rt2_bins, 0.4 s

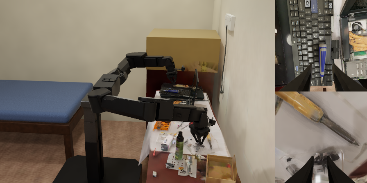R 665 -262 26, 9 7 -99, 59 -81 0, 24. L 523 441 130, 28 -1 -96, -15 -99 -4, 37. Base. Camera 502 -1644 807, -12 93 -34, 99 12 0

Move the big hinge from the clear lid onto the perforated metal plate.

0 129 129 130 128 128 127 255 128 128 128 128 128 128 159 128 128 128
